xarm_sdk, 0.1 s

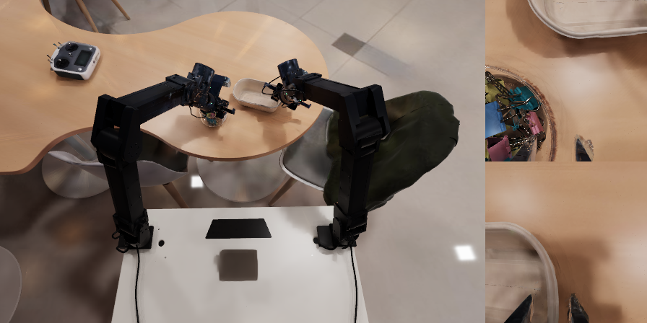R 484 -154 54, 54 9 -84, -35 -89 -31, 25. L 421 64 71, 34 -37 -87, -51 -85 17, 25. Camera -179 -20 849, 46 2 -89, -1 -100 -2
right.set_servo_cartesian([484.0, -153.9, 54.1, -159.6, -26.4, -30.7])
right.set_gripper_position(240)
left.set_servo_cartesian([420.8, 64.3, 71.0, 169.2, -28.2, -25.8])
left.set_gripper_position(244)

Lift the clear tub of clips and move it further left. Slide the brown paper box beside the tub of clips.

right.set_servo_cartesian([488.8, -153.7, 49.5, -159.6, -26.9, -30.3])
right.set_gripper_position(236)
left.set_servo_cartesian([424.4, 61.2, 65.6, 169.7, -28.4, -25.2])
left.set_gripper_position(241)
